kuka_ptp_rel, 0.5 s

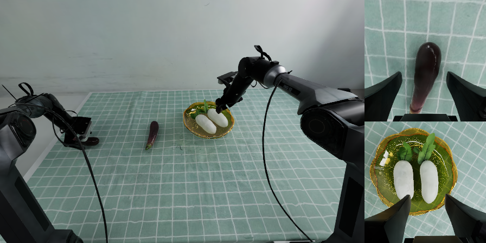R joints 15 123 -111 4 64 -19, 486 -153 134, 27 15 -95, 54 -84 3, 62. L joints 28 127 -97 -9 63 117, 402 479 29, 5 -6 -100, -100 -8 -4, 80. Camera 6 28 539, 70 1 -71, -1 -100 -2

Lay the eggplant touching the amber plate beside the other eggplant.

R: GRIP(62.3)
L: PTP_REL {A1 -0.05, A2 -0.20, A3 0.30, A4 -0.01, A5 -0.15, A6 -0.03}
L: GRIP(80.7)
